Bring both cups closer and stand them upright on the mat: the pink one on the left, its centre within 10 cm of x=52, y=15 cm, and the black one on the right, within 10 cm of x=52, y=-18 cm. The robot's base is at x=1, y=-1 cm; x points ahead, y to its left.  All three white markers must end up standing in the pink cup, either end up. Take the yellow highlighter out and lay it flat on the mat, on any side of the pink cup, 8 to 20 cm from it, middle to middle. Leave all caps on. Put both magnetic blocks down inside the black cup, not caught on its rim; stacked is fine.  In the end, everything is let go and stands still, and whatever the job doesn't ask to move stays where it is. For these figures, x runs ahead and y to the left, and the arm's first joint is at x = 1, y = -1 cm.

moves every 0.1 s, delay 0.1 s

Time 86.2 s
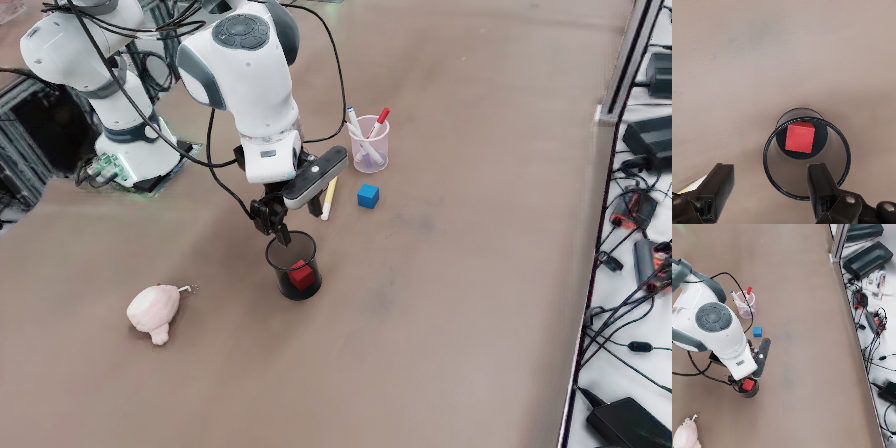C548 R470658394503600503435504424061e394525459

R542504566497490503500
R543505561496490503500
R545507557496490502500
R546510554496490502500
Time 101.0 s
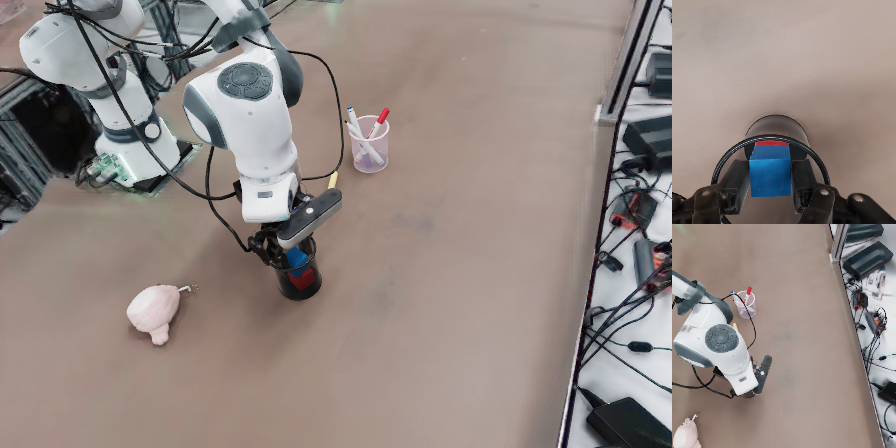C548 R463671385499600501430500429035e400530453

R499497501
R499496501
R499496501
R499496501
R499496501
R500496501
R500496502
R500496502
R500496502
R499496502
R499496502
R499497502
R499498502
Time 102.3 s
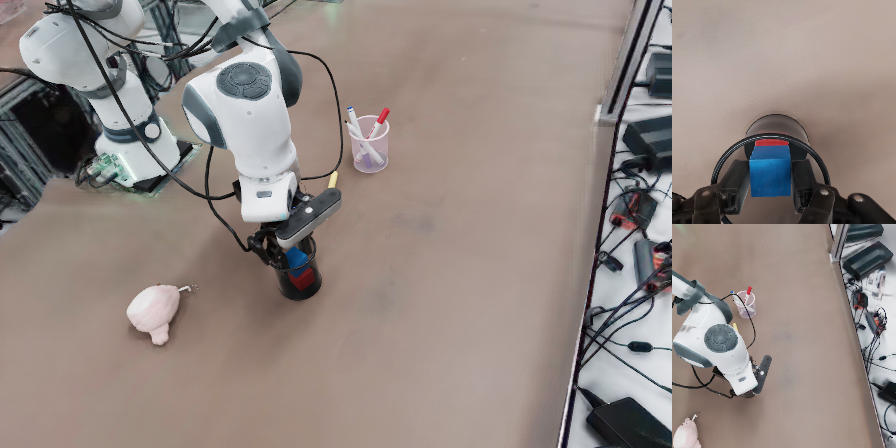C548 R463671385499600501430500429035e400530453

R499498501
R499498501
R499498501
R499498501500500500514
R499498501500500500506
R499498501500500500506
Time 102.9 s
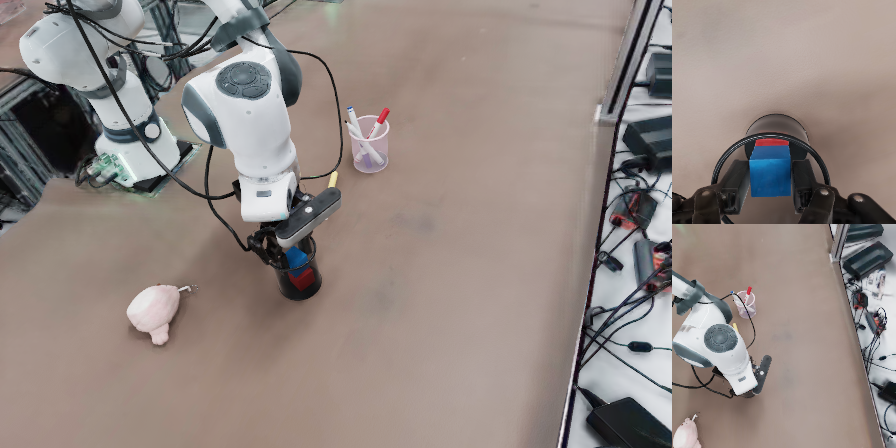C548 R463671385499600501430500429037e400529453

R499498501
R499499501
hold
hold
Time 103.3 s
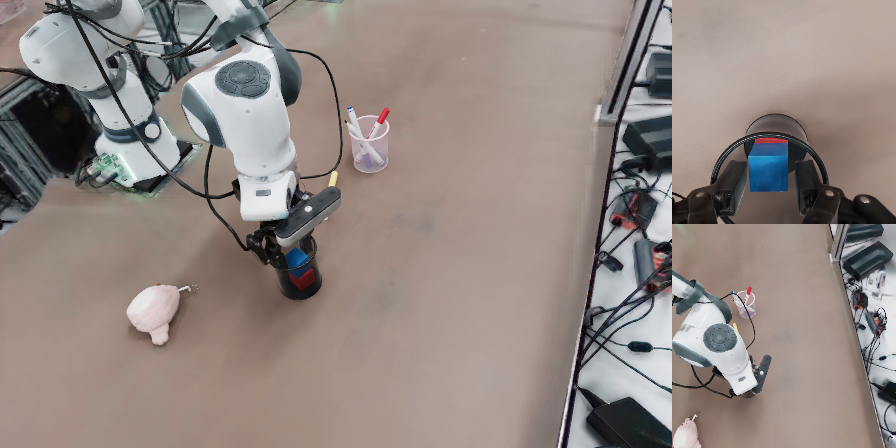C548 R463670385500600501430500429041e400529454

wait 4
R499491500
R499482499
R498472498
R495466498
R494461498
